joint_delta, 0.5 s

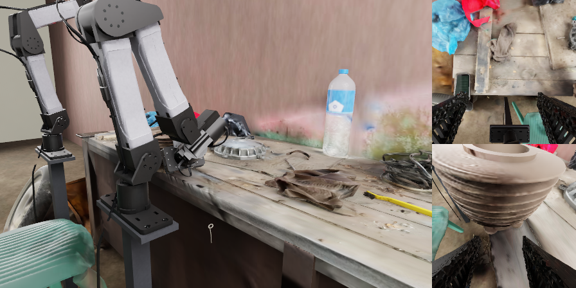R joints 1 78 11 10 -58 -57, 208 -167 41, 29 84 -45, 96 -28 9, 58. L joints 11 76 98 -84 6 10, 273 351 310, 47 -1 -88, 0 -100 1, 94. Camera -254 -850 292, 65 72 -23, 75 -67 1

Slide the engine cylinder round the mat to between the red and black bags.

R503503503495473495499
